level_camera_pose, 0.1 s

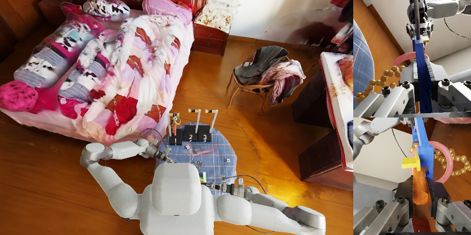R 142 1199 267, -98 7 20, 13 95 28, 17. L 7 1189 366, 86 10 -50, -10 -93 -36, 10. Camera 1442, -1 84 54, 100 1 0
R535800317402507520513595528017 L502797342586510450490407464010

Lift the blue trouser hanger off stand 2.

R536801317402506519511595529000 L502797341586510449490407464000
